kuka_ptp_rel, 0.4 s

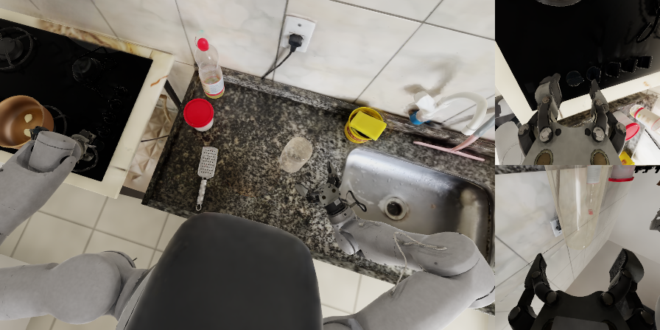R joints 21 -53 -84 -106 -175 -8 83, 410 -147 142, 64 76 12, -77 64 0, 121. L joints 173 -22 -165 -116 -79 57 15, 289 592 113, 32 34 -89, 95 -11 30, 52. Camera 187 -3 943, 22 7 -97, 29 -96 0

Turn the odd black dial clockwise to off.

L: PTP_REL {A1 -8.37, A2 2.68, A3 9.06, A4 -1.70, A5 -14.07, A6 0.39, A7 22.20}
L: GRIP(50.4)
